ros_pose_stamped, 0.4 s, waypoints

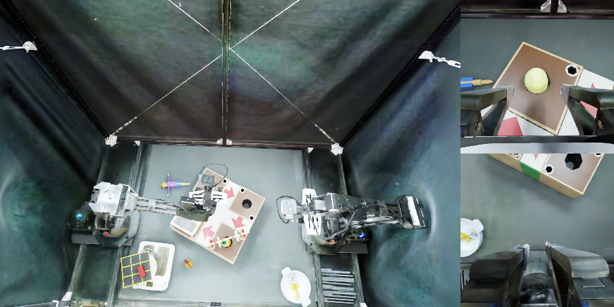R -3 -289 285, 2 22 -98, 100 0 2, 17. L 140 50 144, 70 -1 -71, 0 -100 1, 56. Camera -220 -21 1244, 43 -1 -90, 3 -100 3
right_pose: {position: {x: -0.0026, y: -0.2891, z: 0.2848}, orientation: {x: -0.703, y: -0.703, z: -0.084, w: 0.072}}
right_gripper: {position: 0.0173}
left_pose: {position: {x: 0.1402, y: 0.0504, z: 0.1443}, orientation: {x: 0.926, y: 0.002, z: 0.378, w: 0.007}}
left_gripper: {position: 0.0558}

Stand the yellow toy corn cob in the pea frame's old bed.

right_pose: {position: {x: -0.0027, y: -0.2893, z: 0.2847}, orientation: {x: -0.702, y: -0.703, z: -0.083, w: 0.072}}
right_gripper: {position: 0.0183}
left_pose: {position: {x: 0.1442, y: 0.0504, z: 0.1399}, orientation: {x: 0.922, y: 0.004, z: 0.386, w: 0.001}}
left_gripper: {position: 0.0564}
